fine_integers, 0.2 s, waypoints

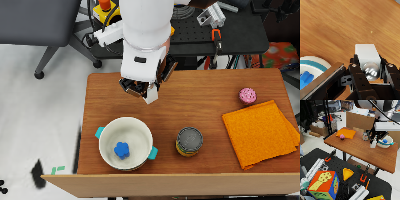R 535 -72 85, 0 0 -100, -56 83 1, 31. Camera 853 -56 645, -46 -2 -89, -2 100 -2
53507,-7227,8472,9194,-30025,-89,3105

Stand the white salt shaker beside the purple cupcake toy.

52702,-2815,8547,7884,-30395,-83,34
